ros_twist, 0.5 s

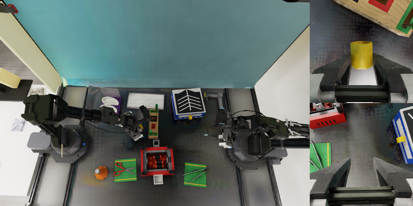R 35 -244 215, 6 58 -82, 99 -12 -1, 35. L 95 106 47, 16 -30 -94, -88 -47 0, 29. Camera -232 8 1034, 44 1 -90, 4 -100 1

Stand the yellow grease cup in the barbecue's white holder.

right_twist: {linear: {x: 0.028, y: 0.086, z: 0.010}, angular: {x: -0.01, y: -0.01, z: 0.04}}
right_gripper: {position: 0.042}
left_twist: {linear: {x: 0.029, y: -0.029, z: 0.075}, angular: {x: -0.12, y: -0.12, z: 0.00}}
left_gripper: {position: 0.000}
